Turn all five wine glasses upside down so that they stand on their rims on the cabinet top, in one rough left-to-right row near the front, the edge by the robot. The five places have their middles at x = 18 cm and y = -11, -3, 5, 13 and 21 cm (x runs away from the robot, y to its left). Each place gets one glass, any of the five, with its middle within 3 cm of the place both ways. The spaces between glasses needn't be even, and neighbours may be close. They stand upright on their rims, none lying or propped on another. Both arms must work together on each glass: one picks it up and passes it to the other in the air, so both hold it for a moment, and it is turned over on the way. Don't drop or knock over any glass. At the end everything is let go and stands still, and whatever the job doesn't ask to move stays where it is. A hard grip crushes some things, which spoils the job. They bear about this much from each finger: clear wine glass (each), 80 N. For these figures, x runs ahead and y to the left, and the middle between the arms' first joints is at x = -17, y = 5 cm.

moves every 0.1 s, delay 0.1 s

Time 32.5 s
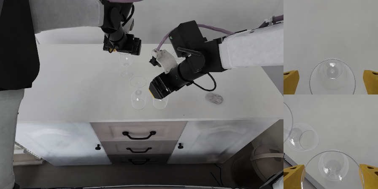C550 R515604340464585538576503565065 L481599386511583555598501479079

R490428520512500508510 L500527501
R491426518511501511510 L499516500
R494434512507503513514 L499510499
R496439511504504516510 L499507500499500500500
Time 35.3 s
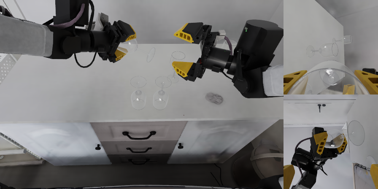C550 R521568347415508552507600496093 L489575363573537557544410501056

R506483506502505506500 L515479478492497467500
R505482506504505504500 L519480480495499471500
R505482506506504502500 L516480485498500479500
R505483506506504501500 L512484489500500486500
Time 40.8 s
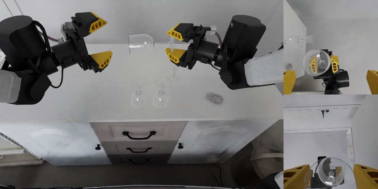C550 R519566358417505555505600498052 L474562348578499562501400498087

R538460498536489472500 L488515491495504500506
R537468499536489471500 L491512493495503500506
R536477500534488470500 L493510495496502500500
R536481501533488469500 L495510496496502500500
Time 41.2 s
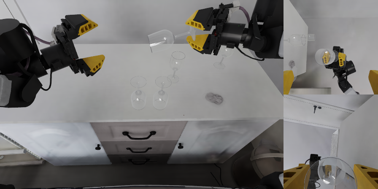C550 R532560360416519551530595514052 L470563346579500561501400499092

R536486500532486467500 L497512498495501500500
R537495501530486465500 L499512499495501500500
R534510495525484463500 L502512501495500500500
R532521490521484461500 L505512503495500500500
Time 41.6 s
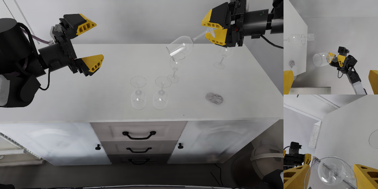C550 R543560358419539545554579528052 L469563346580500560501400499092

R522529482518484461500 L507512504495500500500
R515533478514484463500 L509512506495500500500
R503538476512486464500 L510511508495500500500
R491542473512486465500 L510511510495499500500
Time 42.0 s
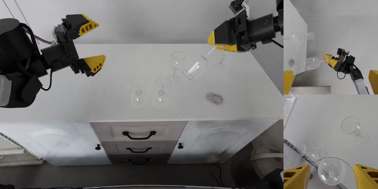C550 R550570352433563539574551544052 L471563346580500559501400499093

R481543475512487467500 L507510510496499500500
R479545477511489469500 L504510509496499500500
R479545481508492474500 L501510508496499500500
R480544483506494477500 L501508507496499500500
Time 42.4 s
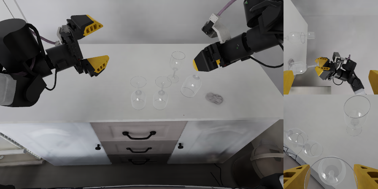C550 R541585346450577540577519561052 L473564346581500559501400499093

R486536488504497485500 L501508507496499500500
R491529491503499492500 L501508507496499500500
R496522495502501497500 L501508505497499500500
R496520494 L501506503
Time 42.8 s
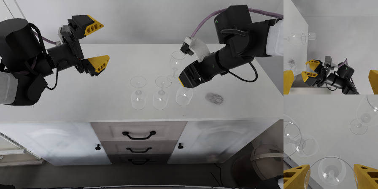C550 R535595344460581543575502566052 L473565348580501560501400501093

R496518493 L501503502
R496518493498500500500 L500500501
R498515493
R499512492
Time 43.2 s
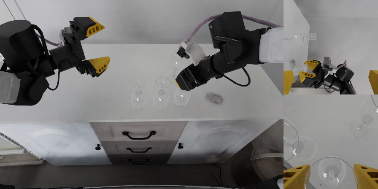C550 R533598345461580545576500566052 L474566348580502560501400502093

R500510492
R500509492
R500510492
R500509492
R500507494
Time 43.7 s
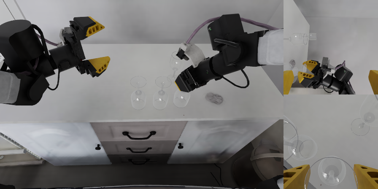C550 R533599344461581544576500565052 L474566348580502560501400502093

R499503497
R499502497
R499502497
R499502497
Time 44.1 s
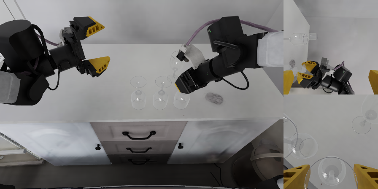C550 R533600344461581544576501565052 L474566348580502560501400502093

R499502497
R499502497
R499502497
R499502497
R499502497
R500502498
R500502498
R500502498
R500502498
R500502499
R500502499
R500502499
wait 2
R500499500500500500514
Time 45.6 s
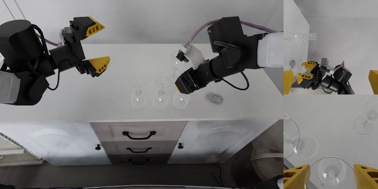C550 R533600343460581544575501566052 L474566348580502560501400502093

R500497501500500500514
R500487506503500500508
R499475514507500501500
R498459518509500501500
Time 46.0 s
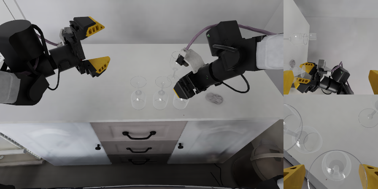C550 R533603340461583539575505566065 L474566348580502560501400502093

R497442524512500502500
R499436538513506502500
R502438546512511502500
R506454554508518500508
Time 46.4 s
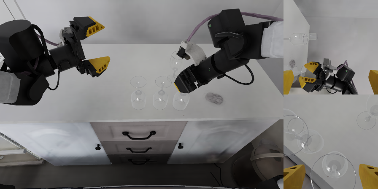C550 R533595342461583539577506564065 L474566348580502560501400502093

R509471560504523498508
R510484565503526497508
R509486567505527497505
R507484564507525497500
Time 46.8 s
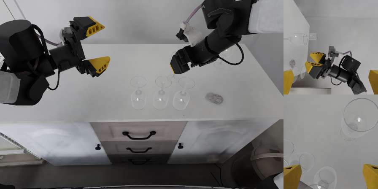C550 R533592357470585543588507548076 L474566348580502560501400502093

R506483560508523497500
R506481548509517497500
R505479537509512498500
R506477527509508498500
